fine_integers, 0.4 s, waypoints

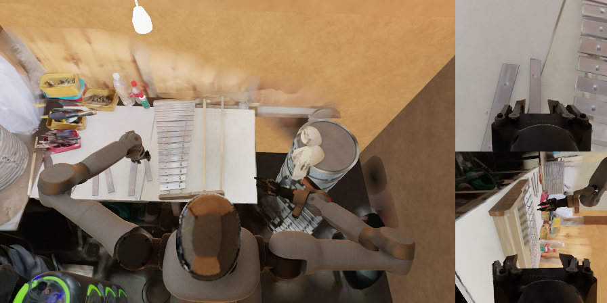R 369 -182 181, 43 87 -25, 9 23 97, 74. L 515 401 68, 20 6 -98, 33 -95 1, 41. Camera -115 -30 1385, 47 -1 -88, 2 -100 2
36861,-18158,18078,4991,22175,17098,7371,51505,40100,6830,-30518,-5125,-3289,4097

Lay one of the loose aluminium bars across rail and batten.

36859,-18144,18088,5006,22181,17089,7494,51573,40209,4780,-30516,-5025,-3298,4942
